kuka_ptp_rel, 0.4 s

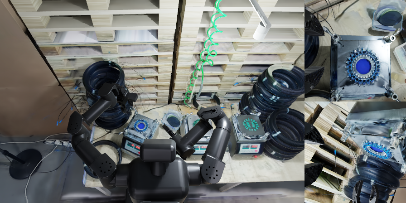R joints -104 -29 132 -153 -77 89 -90, 367 -72 387, 83 47 -31, 3 50 87, 35. L joints -83 47 -77 -88 3 15 -87, 525 191 387, -2 -22 -97, -91 42 -8, 58. Camera -197 29 1518, 57 -1 -82, -1 -100 0

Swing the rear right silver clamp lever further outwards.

R: GRIP(36.0)
L: PTP_REL {A1 -1.40, A2 0.64, A3 -1.62, A4 0.23, A5 1.07, A6 -0.65, A7 0.52}
L: GRIP(59.5)
